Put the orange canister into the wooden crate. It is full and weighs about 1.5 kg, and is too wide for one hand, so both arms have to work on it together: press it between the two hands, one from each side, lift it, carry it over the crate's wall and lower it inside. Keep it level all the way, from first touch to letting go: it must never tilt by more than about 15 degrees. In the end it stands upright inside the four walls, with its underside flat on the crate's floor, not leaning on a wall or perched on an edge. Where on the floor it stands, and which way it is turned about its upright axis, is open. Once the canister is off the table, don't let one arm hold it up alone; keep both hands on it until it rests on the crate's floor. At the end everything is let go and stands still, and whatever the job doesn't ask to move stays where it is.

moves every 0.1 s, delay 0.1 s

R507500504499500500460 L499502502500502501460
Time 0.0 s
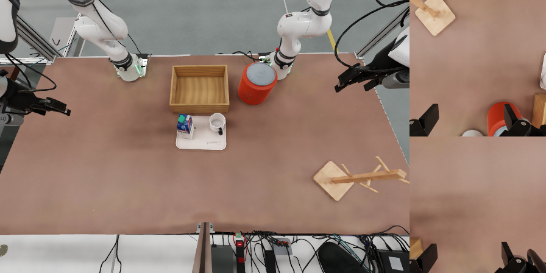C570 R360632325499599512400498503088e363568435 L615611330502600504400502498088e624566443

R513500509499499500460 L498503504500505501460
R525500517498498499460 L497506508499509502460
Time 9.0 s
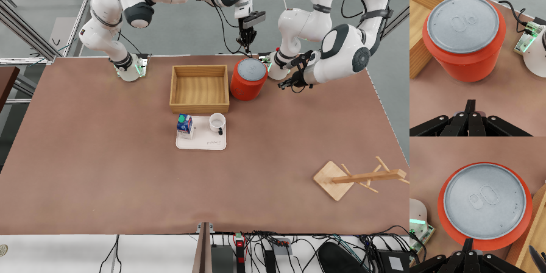C570 R560678445522589460414498449000e428601440 L596677386476588541585499553000e639566465

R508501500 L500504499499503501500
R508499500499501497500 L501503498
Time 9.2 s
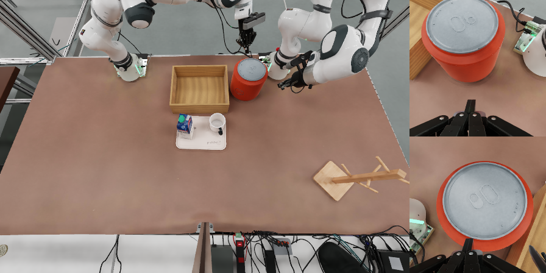C570 R560679445521589460414498449000e428601440 L596677386476588541586499552000e639566465

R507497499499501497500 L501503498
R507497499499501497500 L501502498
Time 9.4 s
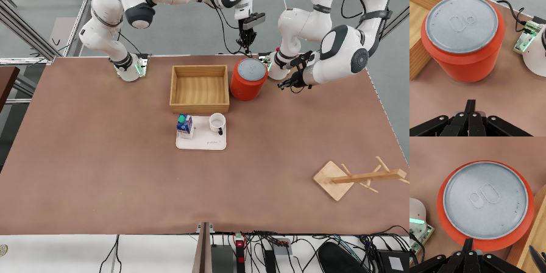C570 R560679445522589460414498449000e428601440 L596677386476588541586499551000e639566464

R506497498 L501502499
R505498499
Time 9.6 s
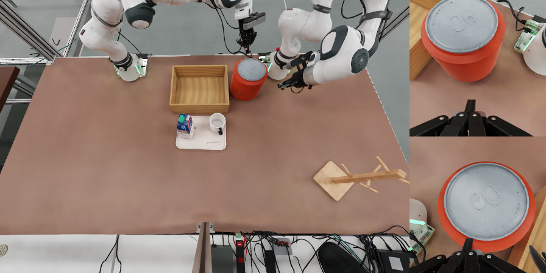C570 R561679445522589460414499449000e428601440 L596678386476588541586500551000e639566464

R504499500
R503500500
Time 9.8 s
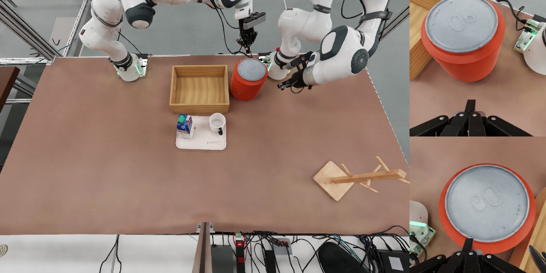C570 R561679445523588459414499450000e429601440 L596678386476588541586500551000e639566464

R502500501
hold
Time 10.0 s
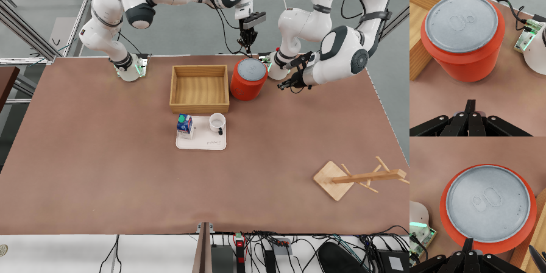C570 R562678445523588459413500450000e429602440 L596678386476588541586500550000e639566464

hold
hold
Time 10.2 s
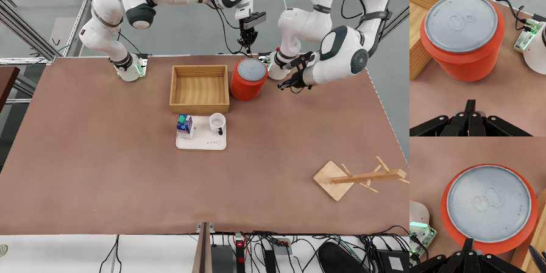C570 R562679445524588459413500450000e429602440 L596678386476588541586500550000e639566464

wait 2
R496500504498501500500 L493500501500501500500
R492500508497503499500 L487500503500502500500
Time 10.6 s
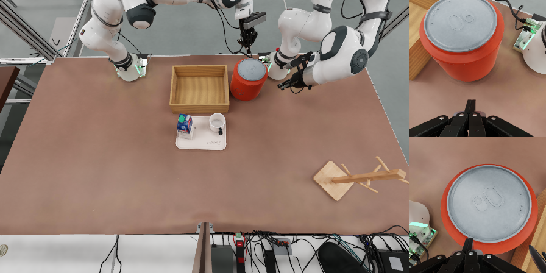C570 R562678445524588459413500450000e429602441 L596678386476588541587500550000e639566464

R485502517493505497500 L473500506500505500500
R476504524489508496500 L461500509500507500500
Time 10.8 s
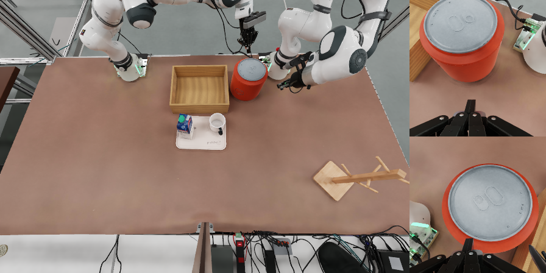C570 R562679447524587458413501451000e429602441 L595678386477588541587500548000e639566464

R475503519490506498500 L465500508500505500500
R475511512488507497500 L462507509501505501500
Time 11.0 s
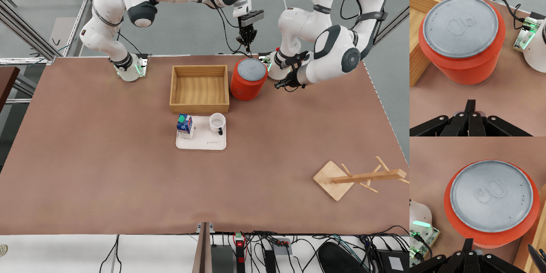C570 R561680451525585454411501454000e430602444 L591678388480589541590500543000e639566463

R477518503486508496500 L459514510502504501500
R479520497487508496500 L462515509502503502500
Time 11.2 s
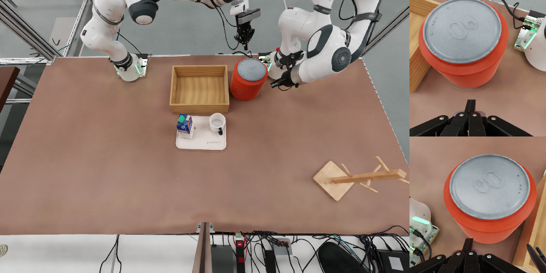C570 R559682455525582449410501457000e430602447 L586679389483589541592500539000e638566462

R482527494489507497500 L470526508502503502500
R487531493490507497500 L479535507502503502500
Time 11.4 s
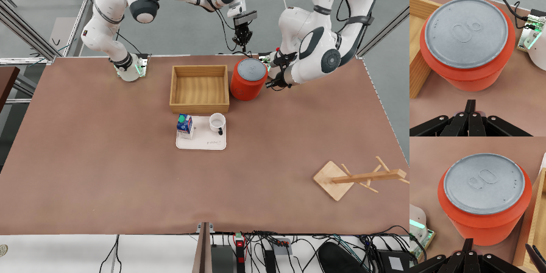C570 R557687455525577442408501462000e431602450 L581683390485590542593499536000e636565459

R490526491492505499500 L486531505502502502500
R492529492495503500500 L489534505503500503500
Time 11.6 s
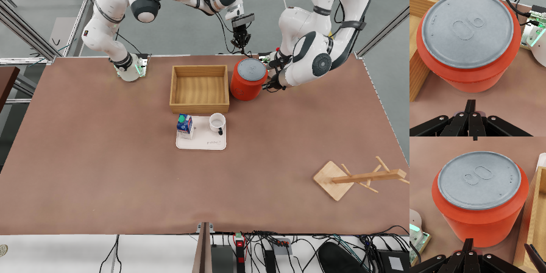C570 R557692455525574438407501464000e432604451 L580689391487590542594498533000e633565456

R494530493497502501500 L489534505502499503500
R496528490 L488533507502498503500
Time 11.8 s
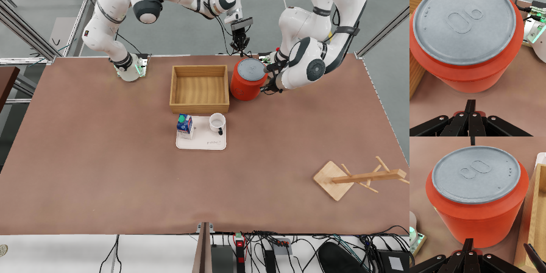C570 R556695454524573437406500465000e433605452 L580693391487589543594498533000e631565454

R498526488 L487531510502498503500
R501517487 L485521514502498503500
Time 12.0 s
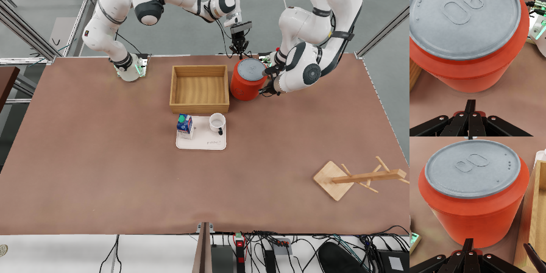C570 R556700453523573436406500466000e434607452 L580698392487589543595498533000e629565451

R503510486 L485512516502498503500
R504502486 L485503516502498503500
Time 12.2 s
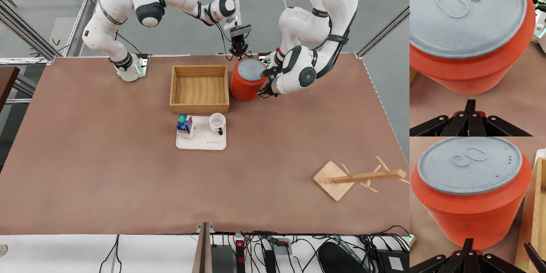C570 R556703451523573435406499466000e435608451 L579702393487589544595498532000e628565449

R503498487 L486498515502497503500
R502497487500500500500 L487496514502497503500
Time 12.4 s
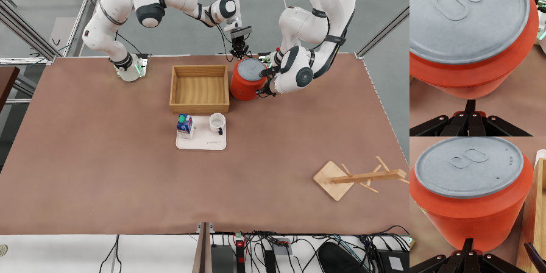C570 R557703449523572435406500466000e435609451 L578703395488589544595497531000e627565449

R501498487 L488495514502497503500
R501498486499500501500 L488495515503497503500
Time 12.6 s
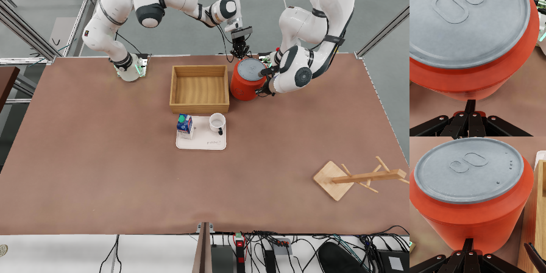C570 R557702448523572435406500467000e435609451 L578703397488589545595497531000e627565449

R500498484 L488494517503497503500
R501496479498500501500 L487494519504497503500
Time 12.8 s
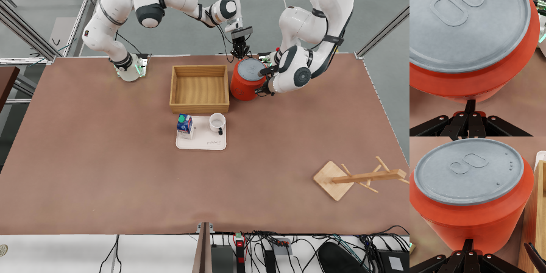C570 R557702448523572435406500467000e435609451 L578704397488588545595497531000e627565449

R502495475497500500500 L487493523505497503500
R502495472497501500500 L486494526506497503500
R503494469496501500500 L486494528506497503500
R503493466496501500500 L485494531507497503500e510500508
R504492463495501500500 L485494534508498503500e511500508
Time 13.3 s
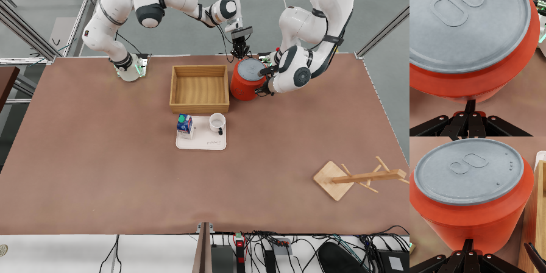C570 R557702448523572435406500467000e435609451 L578704397488588545595497531000e627565449

R504492460495501500500 L484494536508498503500
R505491459495501500500 L484494538508498503500
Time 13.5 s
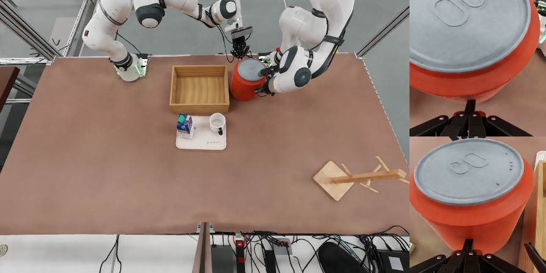C570 R557702448523572435406500467000e435609451 L578704397487588546595497531000e627565448

R505491459495501500500 L484494538508499502500
R505491459495501500500 L484494538508499502500
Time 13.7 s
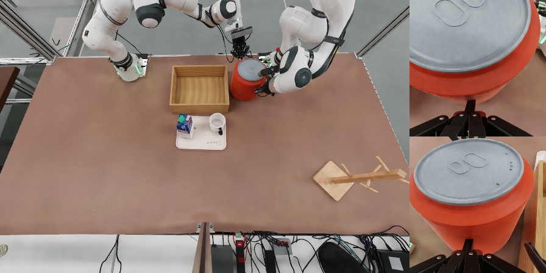C570 R557702448523572435406500467000e435609451 L578704397487588546595498531000e628565448

R505491459495501500500 L484494538507499502500
R505491459495501500500 L484494538507499502500
R505491459495501500500 L484494538507499502500
R505491459495501500500 L485494538508499502500
R504491459494501500500 L485493538508499502500
R504491459494501500500 L485493538508499502500
R505487457494501500500 L484491538508499502500
R506482456493501499500 L483488539508499503500
R507477456493501499500 L483485539508498503500
R508471455492501499500 L482481538508498503500
R509465454492501498500 L481477538508498504500
R510459454491501498500 L480473538508498504500
R509454454491501498500 L480468538508498504500
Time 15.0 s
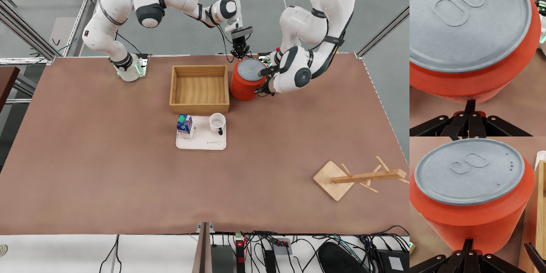C570 R557702448523572435406501467000e435609451 L577704397487588546595498531000e628565448

R508450454491501498500 L481464538508498504500
R506446454491501499500 L482460539509499504500
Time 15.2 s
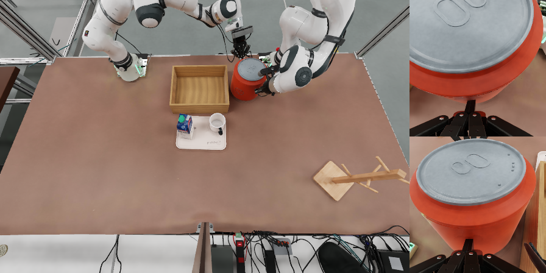C570 R558701448524572435406501467000e435609451 L577702397486588545595499532000e629565449

R504443454491501500500 L483457540509499503500
R502440454491501500500 L485453541510499503500
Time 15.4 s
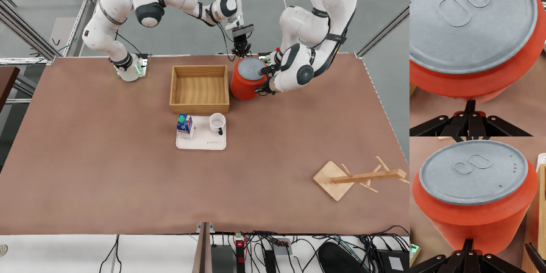C570 R559698448525571435406503467000e435608451 L576700396485589544595500532000e630565450

R500439454492502501500 L487450542510500502500
R498447453492502502500 L488457542510500502500
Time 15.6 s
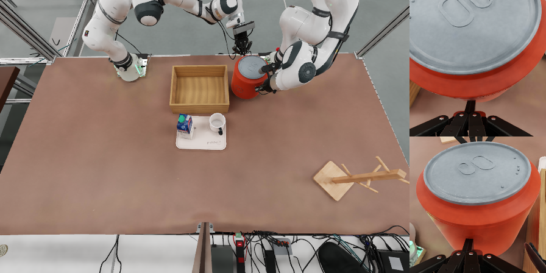C570 R560694448526571435406504466000e434607451 L575697396484588544595501533000e632565452

R496446452492503502500 L489455542510500502500
R494444452492503503500 L490452542510500501500
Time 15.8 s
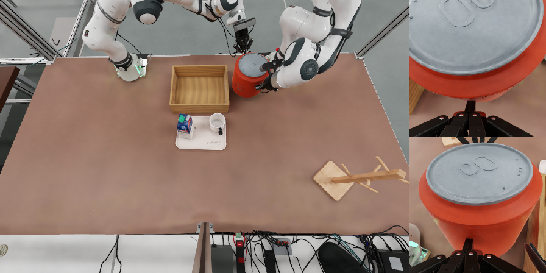C570 R561690448527571435406504466000e433605452 L575693396484588544595501533000e633565454

R494439452492503503500 L491446542510500501500
R493445452492503503500 L491452542510500501500
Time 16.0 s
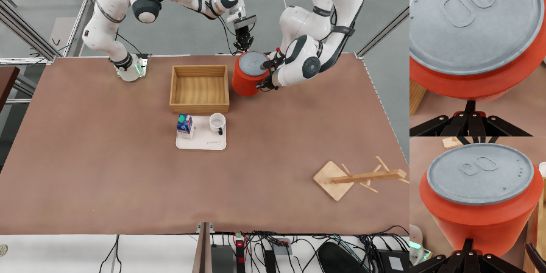C570 R561687448527571435406504466000e432604452 L574690396484588544595501533000e635565456

R493442452492503503500 L491449542510500501500
R492442452493503503500 L491448542509500501500
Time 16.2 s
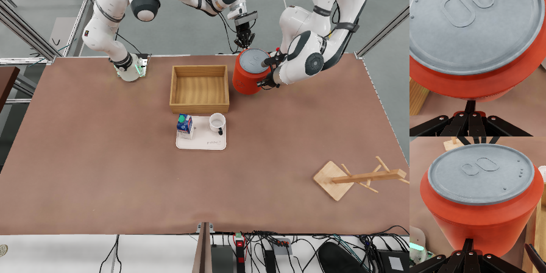C570 R561682448527570434406504466000e431602452 L574686396483588544595501532000e637565457

R492440452493503503500 L491445542509500501500
R492448451493503503500 L492453541509500501500
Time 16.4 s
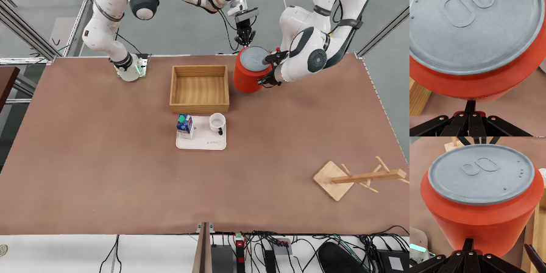C570 R561677448527570434406504466000e430601453 L574681396483588544595501532000e639566460

R491451451493503503500 L491455541509500501500
R490454451493503503500 L490458541509500501500
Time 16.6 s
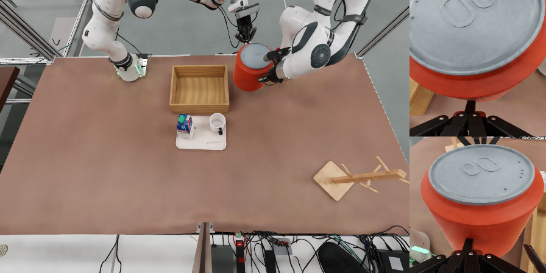C570 R561674448527570434406505466000e430600453 L574678396483588544595502532000e640566461

R489457451493503503500 L489460541510500501500
R488458451493503503500 L488461541510500501500
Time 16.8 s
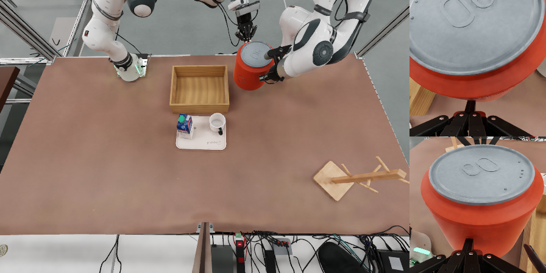C570 R561672448528570434406505466000e429599453 L574675396483588544595502532000e640566462

R488462451493503503500 L489466541510500500500
R489467452493503503500 L490470542509500501500
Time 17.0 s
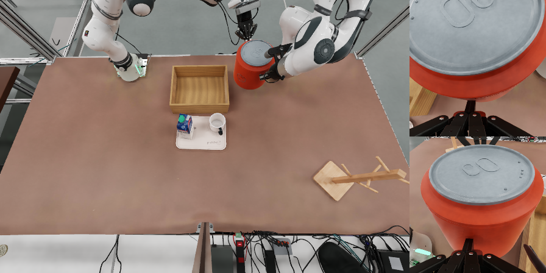C570 R561670448528570434406505466000e428598453 L573673396483588544595502532000e641566462

R489470452493503504500 L490473542509500501500
R490472452493503504500 L491474542509500501500
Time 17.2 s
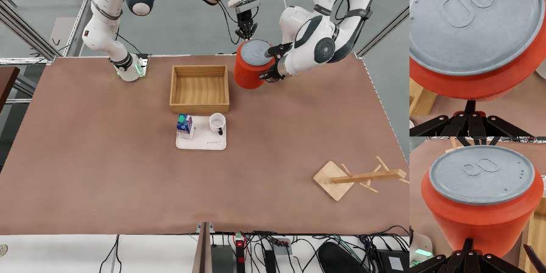C570 R560669448527570434406505466000e428598453 L573672396483588544595502532000e641566462

R490472452493503504500 L491474542509500501500
R490472452493503503500 L491474542509500501500
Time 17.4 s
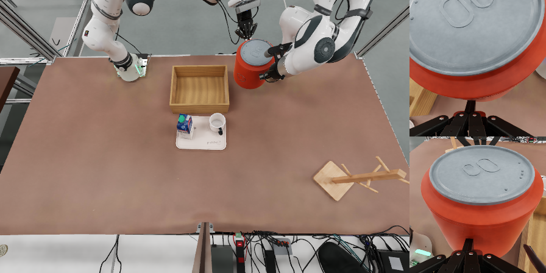C570 R560669448527570434406504466000e428597453 L573672396483588544595502532000e641566462

R490472452493503503500 L491474542509500501500
R491472452493503503500 L491474542509500501500
R490470453493503503500 L490472542509500501500
R489469453493503503500 L489470541509500501500
R487467453493503503500 L487467541509500501500
R485464453493503503500 L486465541509500501500
R481462453493503503500 L482462541509500501500
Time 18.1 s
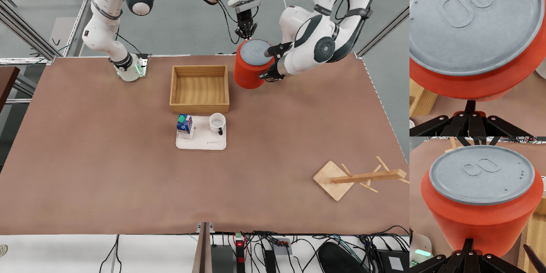C570 R560668448527570434406504466000e428597453 L572672395484588544595502532000e641566462

R478460452493503503500 L479460541509500501500
R472460452493503503500 L473459541509501501500
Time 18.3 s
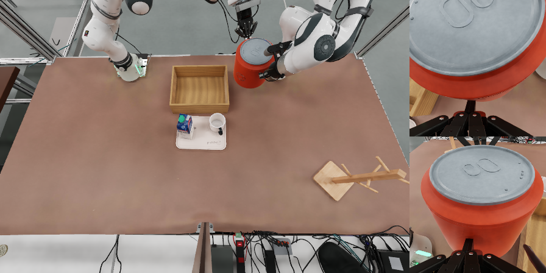C570 R559666448527570434406505467000e427596453 L572670395484588544595501532000e640566462

R467461452492504504500 L468459540510501502500
R461463452492504504500 L461461540510502502500
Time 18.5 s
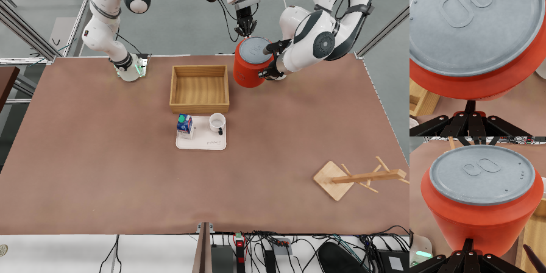C570 R558664448527570434406505467000e426595453 L570668395485589543595501531000e640566462

R457465452491505503500 L456463540511502502500
R452468452491506503500 L449467539512502502500
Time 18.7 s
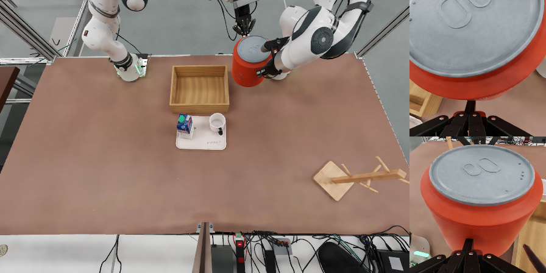C570 R554662448526570434406504467000e423591453 L566665395486590542595501530000e640566462

R448471451491507502500 L445470539512503502500
R457473451491507501500 L454474539513502502500
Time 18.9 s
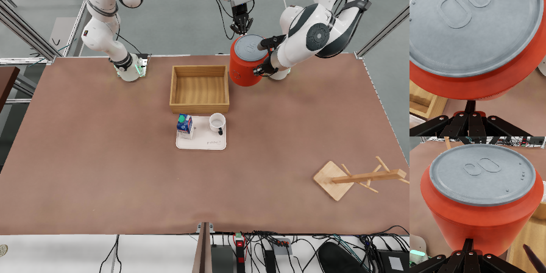C570 R551661448525570433405503468000e421589453 L563664395486590542596501529000e639566461

R454474450491507501500 L450476538513503502500
R451475449491508500500 L446476537512503502500
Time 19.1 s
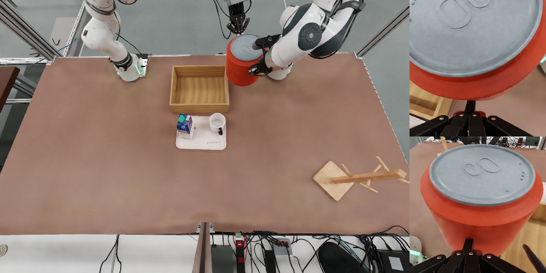C570 R547661448524570432405502469000e418586453 L558664395487590542596501527000e636565458

R446475449491509500500 L439475536512504502500
R454475450491508500500 L448475537512503502500
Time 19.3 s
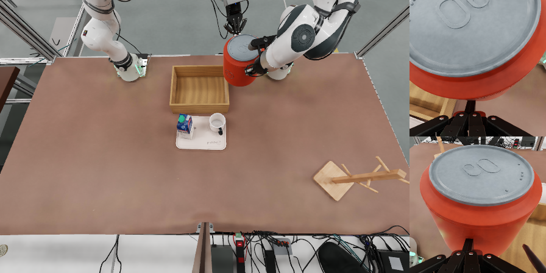C570 R542661448522569431404502471000e415584453 L553664395488590543597501526000e633565456

R452474450491508500500 L445476537512503502500
R450474450491509500500 L443476537512503502500
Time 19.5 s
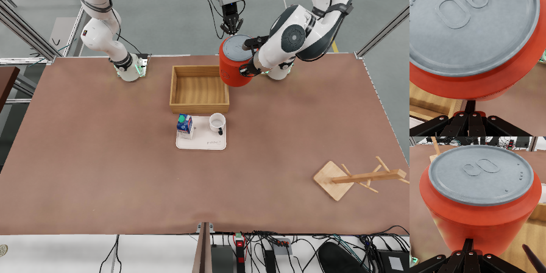C570 R537661447521569430404502472000e412582454 L548663394489590543597500524000e629565453

R445474450491510500500 L438475537511504502500
R454474451491508500500 L448475538511503502500
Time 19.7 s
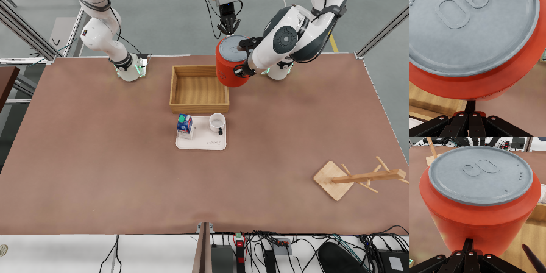C570 R533661447520568429403501475000e410580454 L542663393490590543598500522000e625565450

R451474451491509500500 L446475539512503502500
R448474451491509500500 L444475539512503502500
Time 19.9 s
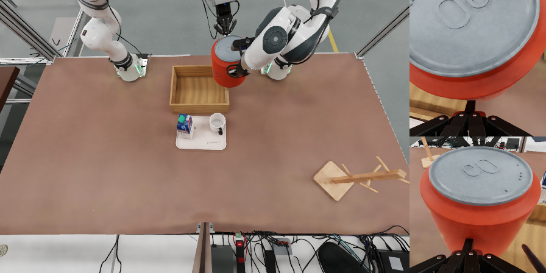C570 R528661447518567428403501477000e407578455 L537663393492590543598500519000e621565448

R444474451490510500500 L439475539512503502500
R452474452491508500500 L449474540512503502500
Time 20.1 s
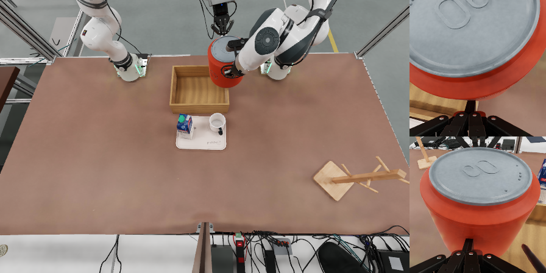C570 R524661446517567428402501479000e404576456 L531664392492590543598500518000e617566445

R450474452490509500500 L447474540512503501500
R447474452491509500500 L445474540512503501500
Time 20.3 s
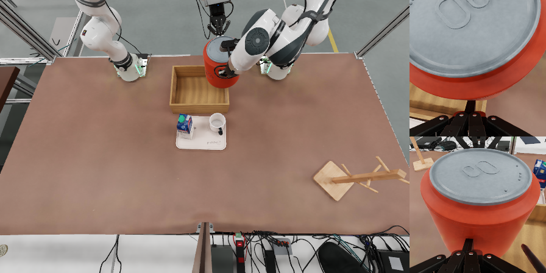C570 R519661446515566426402501481000e401574457 L525664392493590542599500516000e613567443

R442475452491510500500 L440472541513504501500
R450475454491508500500 L451472542513503501500
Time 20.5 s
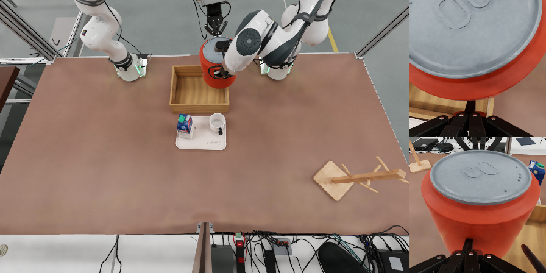C570 R513661445513565425401501483000e397572458 L518664391494591542599500513000e608568440

R448475454491508500500 L450472542513503501500
R445475454491508500500 L449472542513503501500
